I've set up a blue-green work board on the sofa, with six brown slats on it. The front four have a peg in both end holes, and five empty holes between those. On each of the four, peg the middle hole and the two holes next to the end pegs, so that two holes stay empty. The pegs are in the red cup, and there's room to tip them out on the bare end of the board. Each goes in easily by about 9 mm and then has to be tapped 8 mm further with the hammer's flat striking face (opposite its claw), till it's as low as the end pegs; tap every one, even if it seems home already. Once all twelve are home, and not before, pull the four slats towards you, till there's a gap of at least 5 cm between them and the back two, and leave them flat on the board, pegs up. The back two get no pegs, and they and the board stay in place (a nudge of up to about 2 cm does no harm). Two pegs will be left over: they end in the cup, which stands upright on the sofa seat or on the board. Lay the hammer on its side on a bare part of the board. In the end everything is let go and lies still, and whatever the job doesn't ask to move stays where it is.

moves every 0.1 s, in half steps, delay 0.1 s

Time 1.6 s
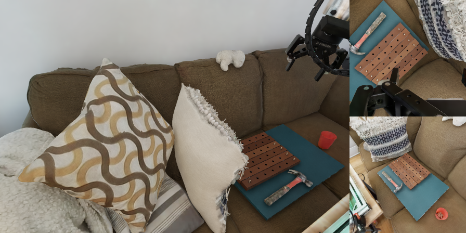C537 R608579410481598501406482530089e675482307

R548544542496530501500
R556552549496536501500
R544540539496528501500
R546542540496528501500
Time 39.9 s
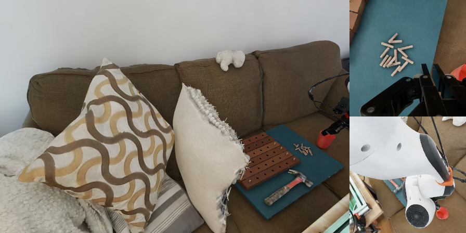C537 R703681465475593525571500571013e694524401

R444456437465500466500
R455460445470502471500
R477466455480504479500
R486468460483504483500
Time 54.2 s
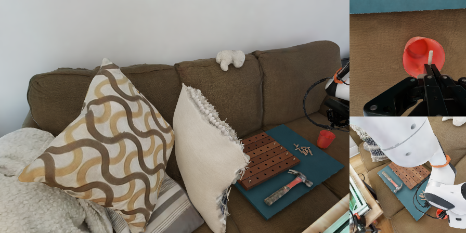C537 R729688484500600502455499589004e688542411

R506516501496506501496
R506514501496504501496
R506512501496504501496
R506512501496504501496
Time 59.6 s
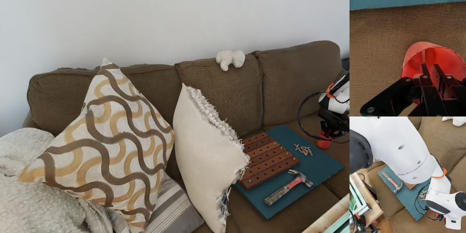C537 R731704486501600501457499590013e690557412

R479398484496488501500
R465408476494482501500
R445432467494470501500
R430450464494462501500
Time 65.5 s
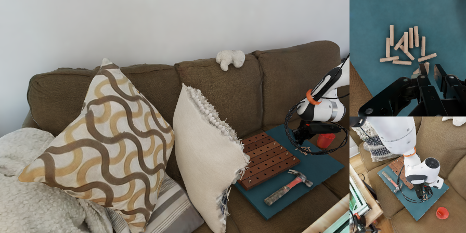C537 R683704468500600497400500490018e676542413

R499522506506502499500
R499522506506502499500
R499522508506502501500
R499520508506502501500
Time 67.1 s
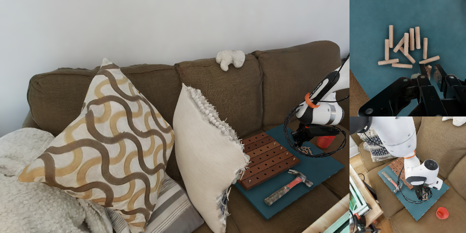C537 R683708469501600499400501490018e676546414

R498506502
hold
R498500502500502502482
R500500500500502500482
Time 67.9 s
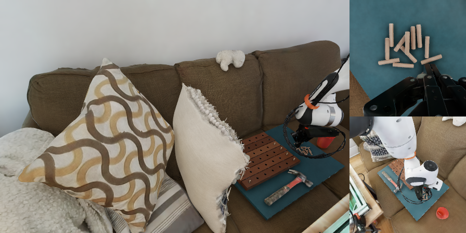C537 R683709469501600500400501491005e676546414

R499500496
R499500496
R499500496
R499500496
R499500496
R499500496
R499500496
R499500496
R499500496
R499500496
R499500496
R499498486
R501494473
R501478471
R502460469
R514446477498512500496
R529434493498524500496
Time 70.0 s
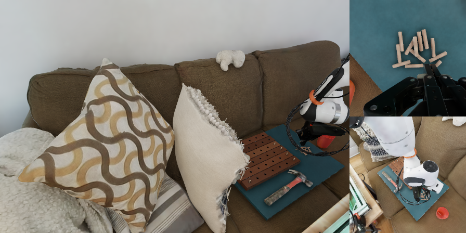C537 R690701469501600501401501511005e678540412

R558430518498558500496
R557432520498558500496
R555432522498558500496
R553434525498558500496
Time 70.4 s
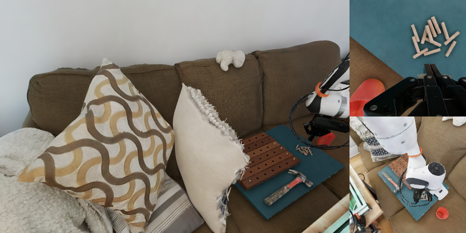C537 R700694471501600500409501541005e680535411

R556436528498558502496
R559440532498558502496
R566448537498558502496
R572454539498560502496
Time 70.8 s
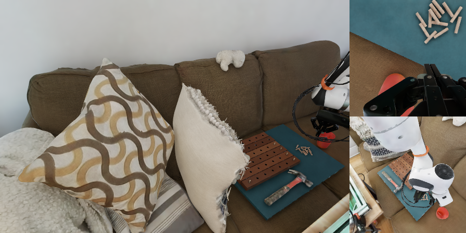C537 R708689474501600500421501561004e681533410

R579466544498558502496
R584474547500556502496
R565484541500542502496
R558494540500538500496
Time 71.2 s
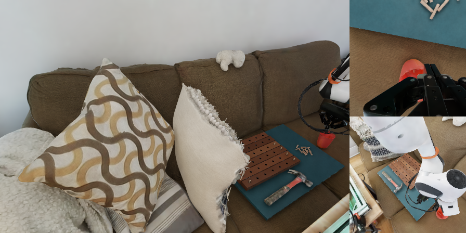C537 R720685478501600500439500579004e683534410

R552500537500536500496
R550500538500534500496
R546498538500530502496
R533496533500522502496
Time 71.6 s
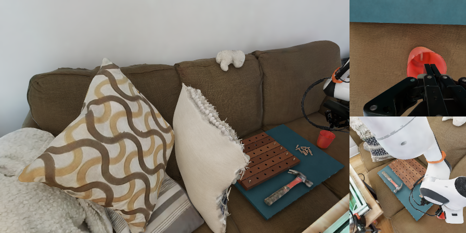C537 R727686480501600500451501587004e685537410

R521502527500514502496
R510508522500510502496
R506510519500508502496
R503510518500508502496
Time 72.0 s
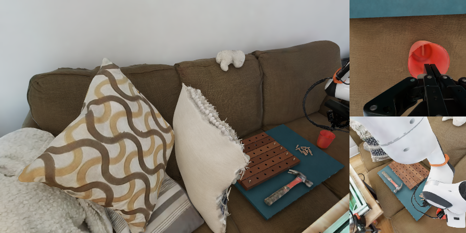C537 R729688481501600500454501589004e686540411

R504508520500508502496
R504504520500506502496
R504502522500506502496
R504502520500506502496
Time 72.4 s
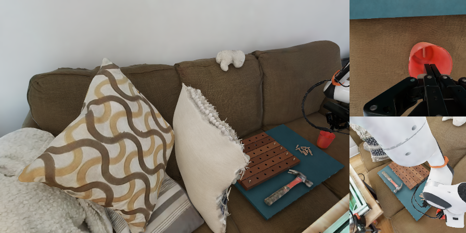C537 R729690481501600499454501589004e686542411

R504500520500506502496
R504498520500506502496
R504496520500508502496
R503494518500508502496
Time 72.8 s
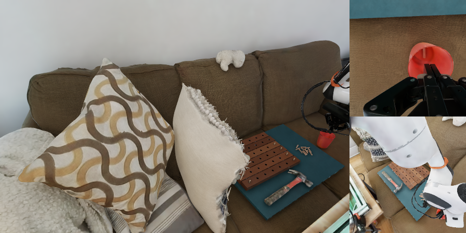C537 R729692481501600499454501589004e686544412

R503492518500506502496
R503490518500506502496
R503490518500506502496
R503490518500506502496
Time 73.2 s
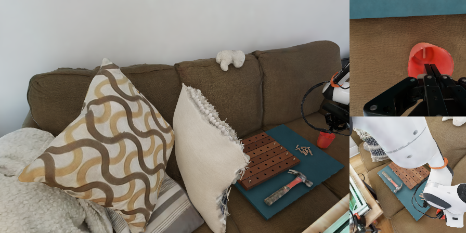C537 R729692482501600499455501589004e686544412

R505492513
R504494509
R505498503
hold
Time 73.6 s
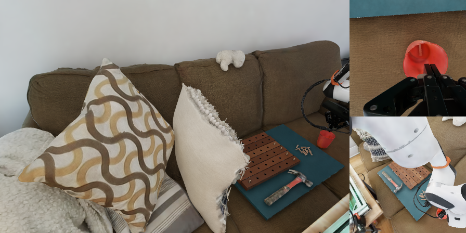C537 R729690484500600499457501590004e686544412

hold
hold
hold
hold
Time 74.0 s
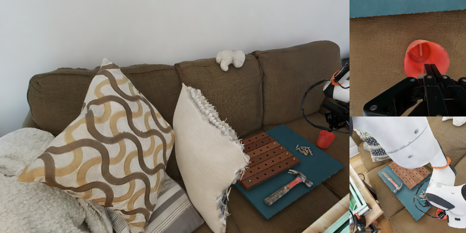C537 R729691483500600499457501590004e686545412

hold
R500510500
R500524498
R500536498
R500546500
R501550504
R501550508
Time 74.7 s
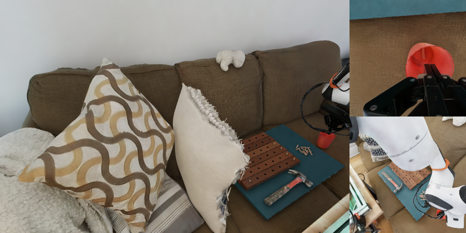C537 R729697482500600498457502590004e687549412

R502538510
R502534512
R504530511
R502528512
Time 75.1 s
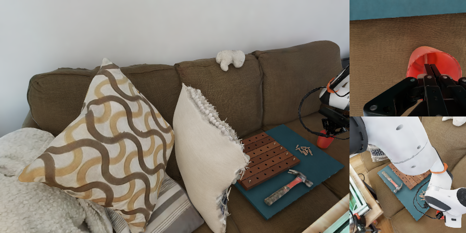C537 R729702482500600497456503590004e687554413

R502522510
R502522510
R500522510506500499496
R500518510506500499496
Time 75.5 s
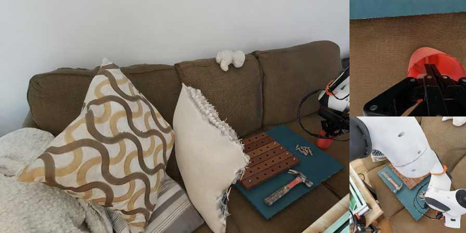C537 R729704482500600497456503590004e687557413

R500516510506502499496
R500516510506502501496
R500514510506502501496
R500512510
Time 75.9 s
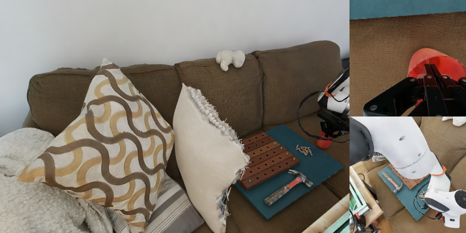C537 R729706482500600497457503590004e687558413

R500508510
R498506511
R498504511
R498504511
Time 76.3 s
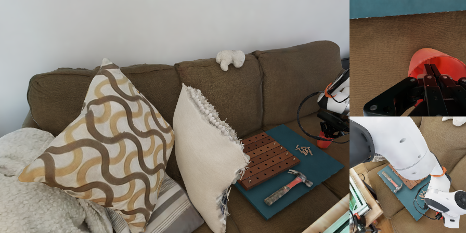C537 R729707483500600498457502590004e688559413

R499504506
R501502504
hold
hold
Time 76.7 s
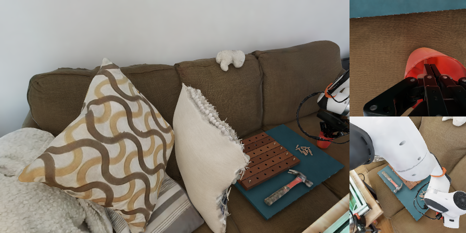C537 R729707483500600500458500591004e688559413

hold
hold
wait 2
R500500498500498498514
R500500498500498498509
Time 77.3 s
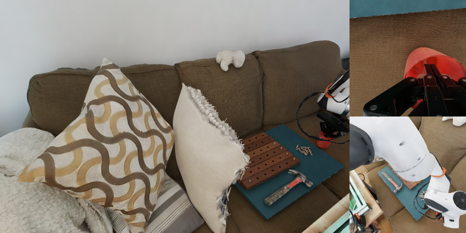C537 R729707484500600500458500591010e688559413

R500500498500498498508
hold
R500474498
R500446498
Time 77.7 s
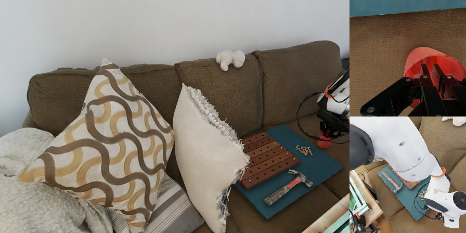C537 R729707484500600500457500590013e688558413

R497420496
R496398491
R481396477
R467402463496500499500
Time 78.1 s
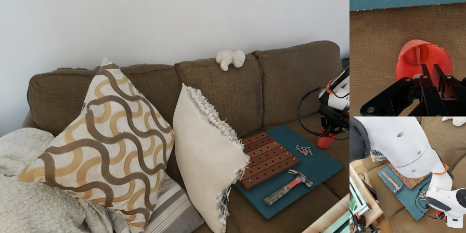C537 R729697487501600503457498590013e686551413

R439426446495500495500
R419446438497500493500
R421462437498502490500
R417474436498504490500
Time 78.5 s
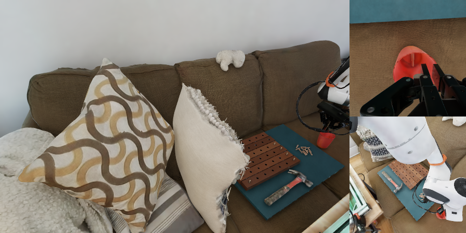C537 R720692484503600503454498589013e681543412

R419476436500506490500
R421476437502508489500
R419478438502508489500
R420478440502508489500
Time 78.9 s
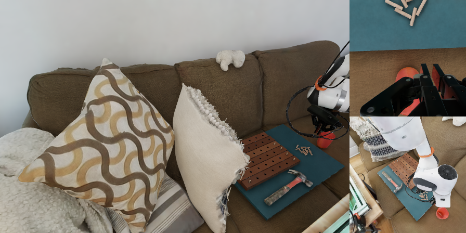C537 R707693478507600505453499588013e672539412

R426478443502508489500
R448476453501508492500
R460476459501508494500
R469476463501510494500
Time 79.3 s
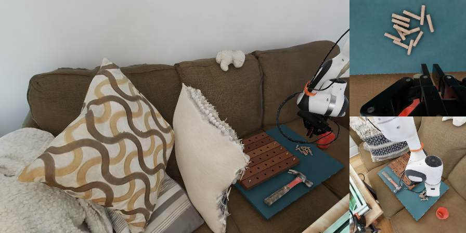C537 R695694473512599507453500588013e663537412

R473476466501510496500
R476476470501508496500
R480476471501508496500
R483476475501508496500
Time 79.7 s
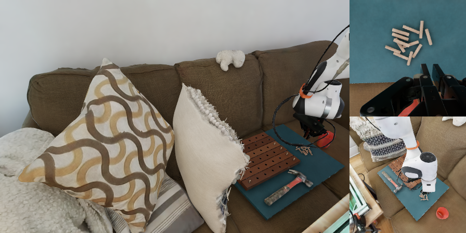C537 R691694471513599508453500588013e658537411

R487476476501508496500
R488476478501508496500
R488478478502508498500
R490478478500508498500
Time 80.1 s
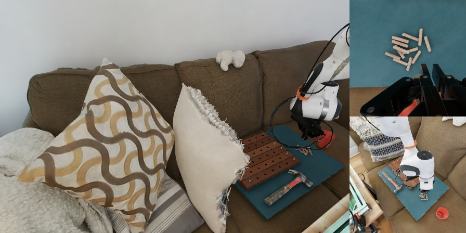C537 R688694470515599508453500588013e655537410

R494478481500508498500
R499476484500508498500
R503476485500508498500
R505476485500508498500
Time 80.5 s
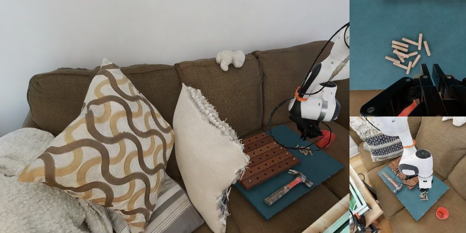C537 R686694469515599508453500588013e654537410

R505476485500510500500
R503476485500510500500
R502478487500506500500
R498484490
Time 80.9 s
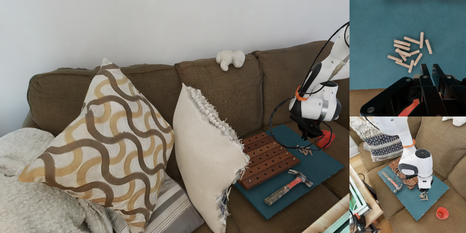C537 R687692468516598508456500590013e654535410

R499490494
R499498496
hold
R502504502
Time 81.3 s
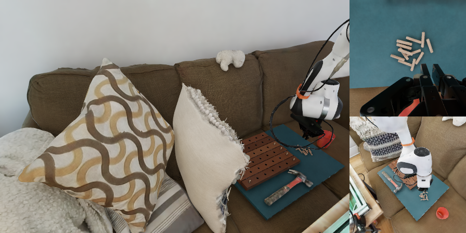C537 R687691467516598508456500590013e653533409

R500504502
R501504504
R501504504
R501504504
R501504504
R501504504
R501504504
R494522499507500484500
R489540496515500469500
R482558493520498456500
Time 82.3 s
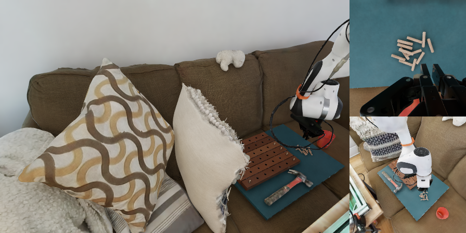C537 R687692466521597510457500591013e644539407

R478570490525496447500
R481572495527494446500
R489564506527494448500
R499554516525492457500
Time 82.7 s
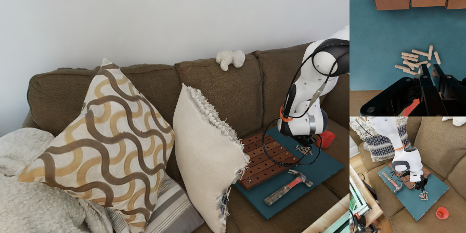C537 R682700462541590516458503591013e624552400

R508542523519494470500
R514536522511496484500
R518528521507498493500
R515520517
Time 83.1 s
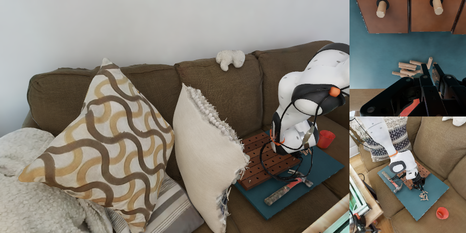C537 R681705463552582525455501589013e611568389

R511514514
R506514509
R503516507
R505516505
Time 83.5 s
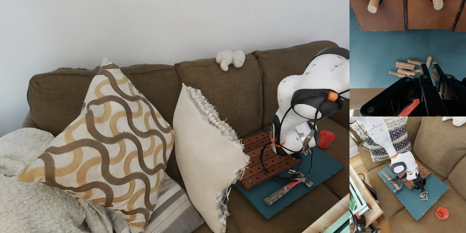C537 R682705464552581526455501589013e611570389

R507518503
R507518503
R507518503
R507516503e515506514
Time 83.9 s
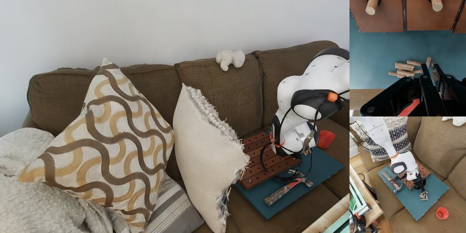C537 R682706464552581526455501589013e611570389

R507516503e515504514
R507516503
R507514503
R505514503
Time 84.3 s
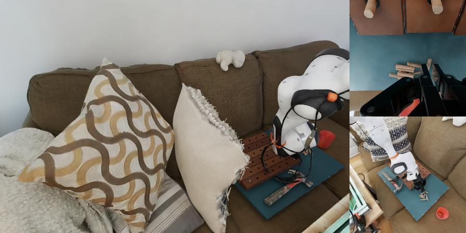C537 R683706464552581525456501590013e612571390

R501512504
R498512502
R496510501
R494510499
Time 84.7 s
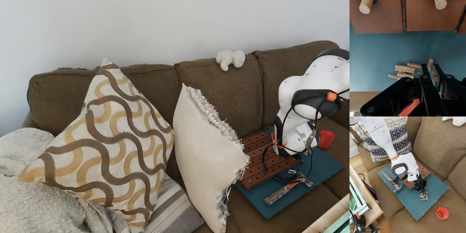C537 R683708465552582525456501590013e613572391

R494510499
R494510499
R495512497
R495512497
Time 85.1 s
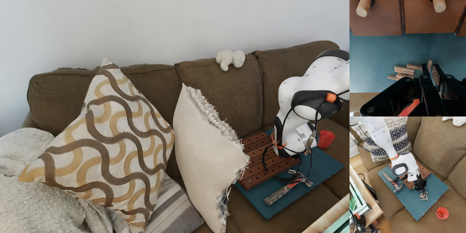C537 R683708465552582525456501590013e613572391

R495514497
R495516497
R495516497
R495516497
R495516497
R495516497
R495516497
R495514497
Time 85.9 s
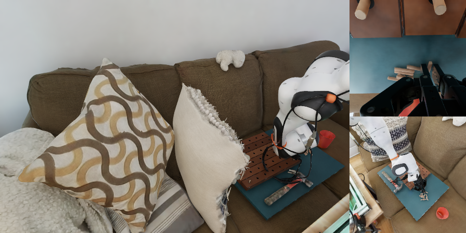C537 R683708465552581525456501590013e613573391

R495514497
R495514497
R495514497
R495514497
R497514496
R497514496
R497514496
R495510497
R495506497
R495504495
R493500495
R493500495
R493500495
R493502495
R493502495
R495504495
R495504495
R497504496
R497504496
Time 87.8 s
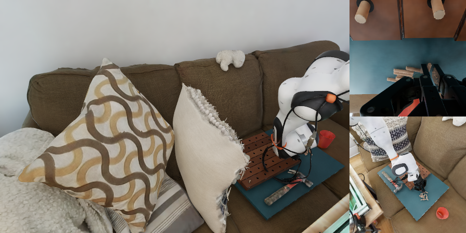C537 R683709465552581526455500589013e613573391

R497504496
R497506496
R497506496
R497506496e505496505
R497506496e505496505
R497506496
R497506496
R497506496
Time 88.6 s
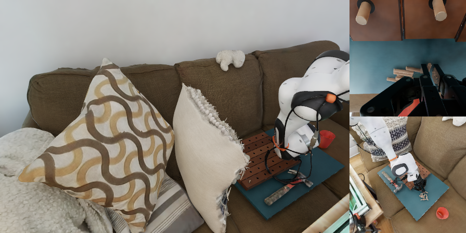C537 R683709465552581527455500589013e613572391

R497506496
R497506496
R497506496
R497506496
R497506496
R497506496
R497506496
R497504496
R497502496
R499502496
R499502496
R499504496
R499504496
R499504496
R499506496
R499506496
R499506496
R499506496
R499506496
R499506496
R499506496
R499506496
R499506496
R499506496
R499506496
R499506496
R499506496
R499506496
R500504498
R500502500
R500502500496502503487
R500502500496502503487
